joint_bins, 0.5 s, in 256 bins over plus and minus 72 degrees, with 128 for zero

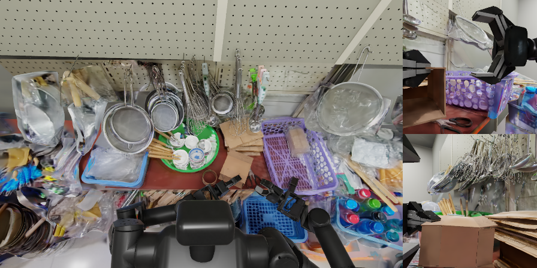R joints 52 -54 -30 -117 -128 47 26, 288 -251 213, 55 83 -1, 0 -1 -100, 107. L joints -22 27 -77 -115 -67 21 -4, 318 -175 168, 54 -84 -2, -2 1 -100, 2. Camera 7 10 1172, 49 0 -87, 2 -100 1

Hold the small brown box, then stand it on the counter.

128 128 128 128 128 128 128 255 95 144 135 137 167 64 137 0
